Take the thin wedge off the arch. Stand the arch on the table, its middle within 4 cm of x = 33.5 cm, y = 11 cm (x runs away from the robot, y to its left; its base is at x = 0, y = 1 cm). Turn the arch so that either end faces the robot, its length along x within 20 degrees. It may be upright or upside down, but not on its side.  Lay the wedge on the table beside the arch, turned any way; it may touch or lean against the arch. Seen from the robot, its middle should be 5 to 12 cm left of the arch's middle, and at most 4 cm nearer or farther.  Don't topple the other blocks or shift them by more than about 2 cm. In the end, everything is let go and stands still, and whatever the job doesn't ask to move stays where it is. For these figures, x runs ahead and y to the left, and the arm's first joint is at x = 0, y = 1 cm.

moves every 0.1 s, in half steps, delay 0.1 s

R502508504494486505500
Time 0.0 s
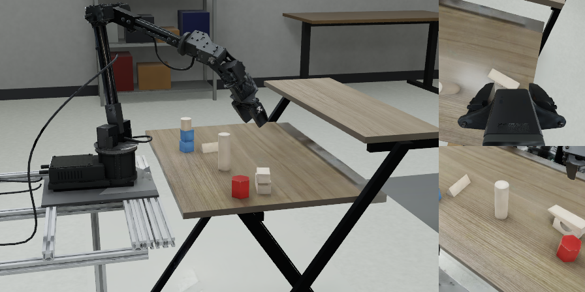C518 R521585552547586518453507588056

R505516514489470509500
R507522515485464513500
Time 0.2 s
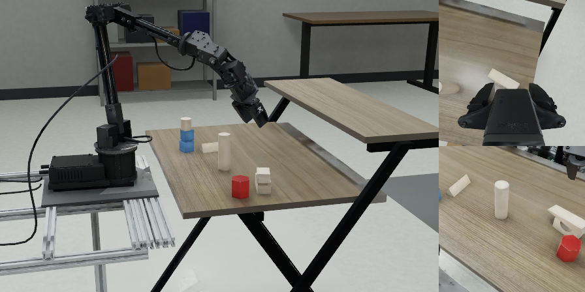C518 R522586552546587519451507587056

R508522517485462513500
R508522519487462513500
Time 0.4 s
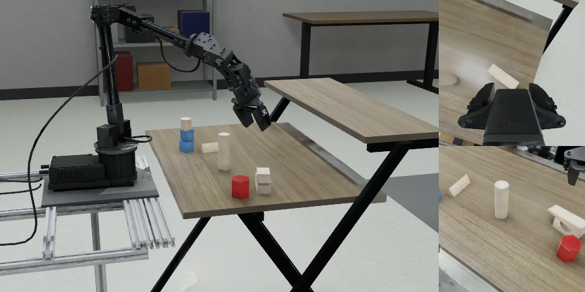C518 R522588552540590519441509580056

R508522519485462513500
R506524518485462513500
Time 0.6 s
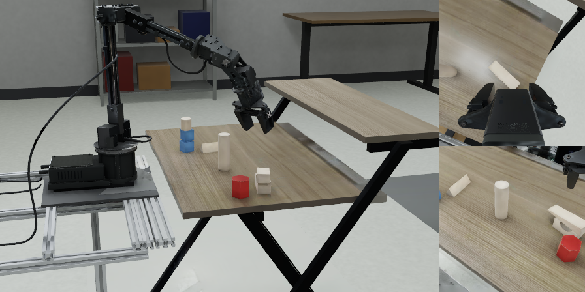C518 R523590553533593518432510573056

R508524519487462513500
R506522518485462513500
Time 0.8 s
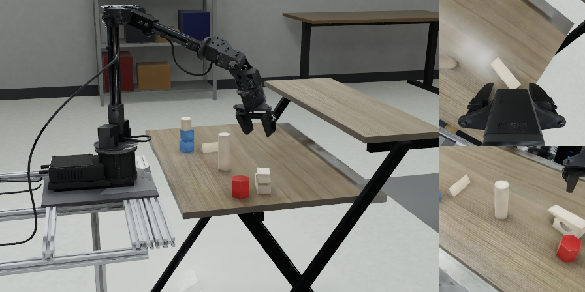C518 R524592554527595517424510564056

R506522518485462513500
R506522518487462513500
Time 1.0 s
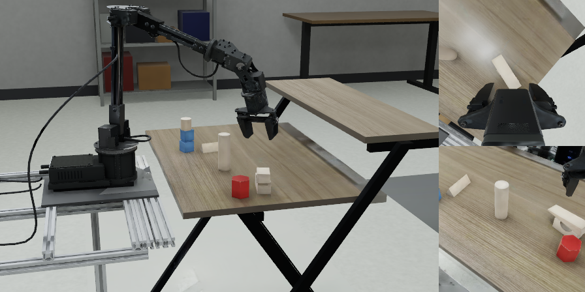C518 R524595555521597515416510554056

R505524516487460513500
R503526516485462515500
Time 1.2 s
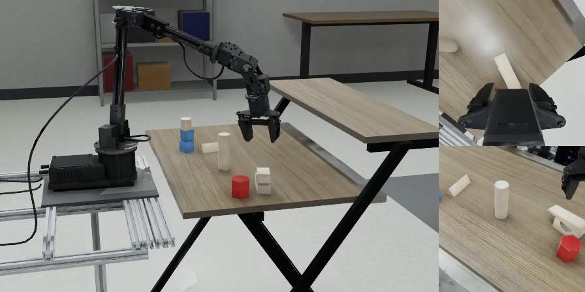C518 R525597556515598512410508543056

R503524514485462513500
R503524514487460513500
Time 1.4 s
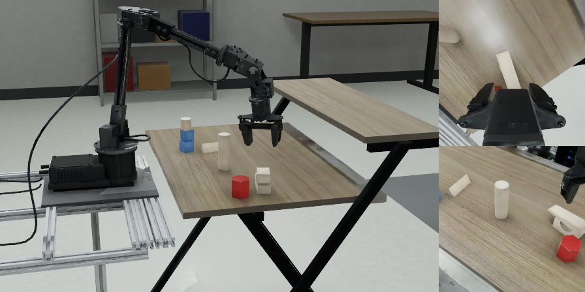C518 R525600556509599508406506532056

R501524514487462513500
R501528512491472511500
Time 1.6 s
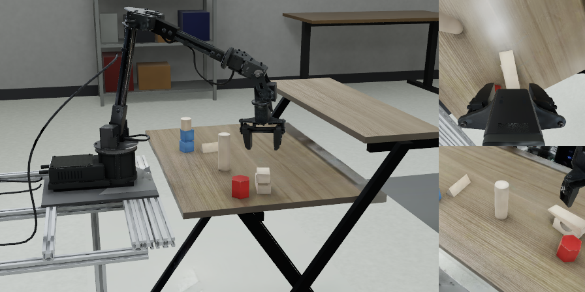C518 R526602557504600504402503521056

R501528512495480508500
R501522508496484504500
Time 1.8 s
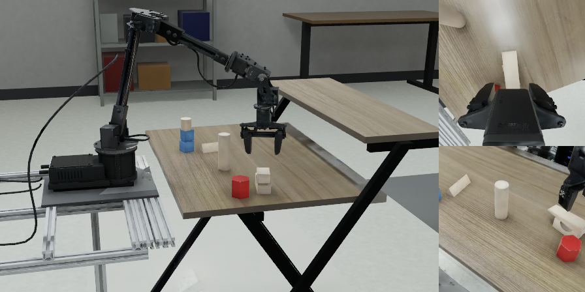C518 R526605557500600501401500514056

R501518508498490502500
R501516508498492500500
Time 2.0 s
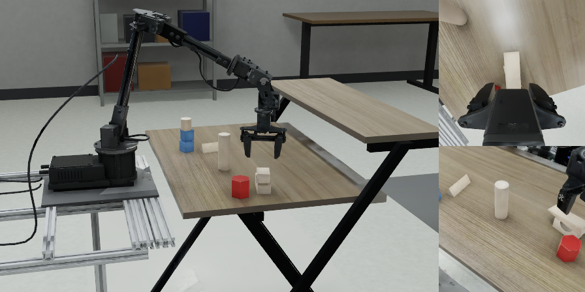C518 R525607558498600501401498511056

R501516506498494500500
R499516506500494500500
